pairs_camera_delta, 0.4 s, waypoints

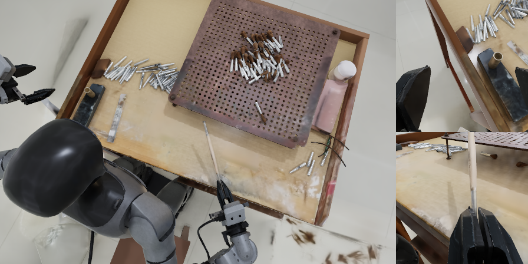R 62 143 693, -30 -88 38, 95 -29 9, 4. L -404 -135 652, 59 -42 69, 69 70 -16, 80. Camera 749, 1 -22 -97

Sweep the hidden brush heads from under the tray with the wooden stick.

R: position x=+1 y=-1 z=+5 rotation rx=-11.8 ry=+3.6 rz=-0.7 grip=-4 | L: position x=+0 y=+0 z=+0
